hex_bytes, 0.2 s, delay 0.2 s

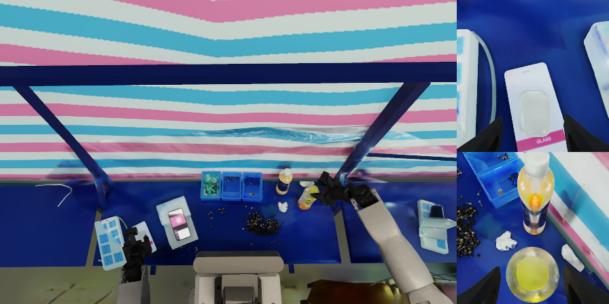R 360 1209 446, -59 70 40, 55 -1 83, 56. L -382 1342 271, -18 71 68, 97 1 25, 54. Camera 1421, 0 89 46, 100 0 0

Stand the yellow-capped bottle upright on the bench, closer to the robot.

7F87F08018037FB80DD2280080080080080080061F
